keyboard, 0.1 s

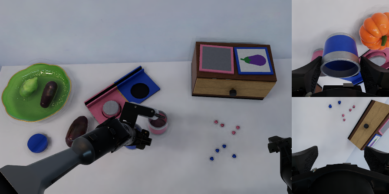R 327 660 194, 10 74 66, -42 -57 71, 98. L -61 755 297, 10 93 36, -95 -1 31, 66. Camera 855, -2 87 49, 100 2 0

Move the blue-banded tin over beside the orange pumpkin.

L> d4 f12 s13 e3 x16
